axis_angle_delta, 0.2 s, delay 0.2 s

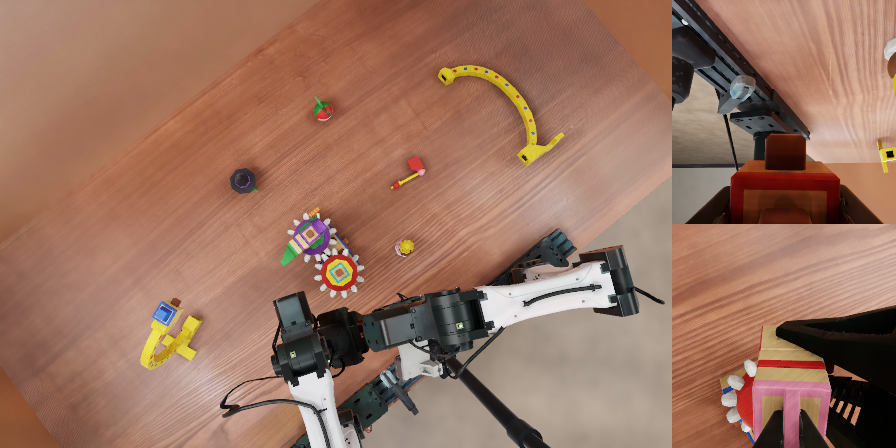R 133 53 235, 9 36 -93, 33 87 37, 5. L 143 77 178, -25 -63 -73, 94 -34 -3, 31. Camera 253 65 1273, 7 -6 -100, -61 -79 0

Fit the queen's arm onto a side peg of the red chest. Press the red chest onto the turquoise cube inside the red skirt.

right position: 0.2 0.5 0.6; rotation: -0.78 -0.54 -0.30 0.5; gripper: 0.0
left position: 0.1 0.5 -0.4; rotation: 0.91 -0.42 -0.04 2.1; gripper: 0.0
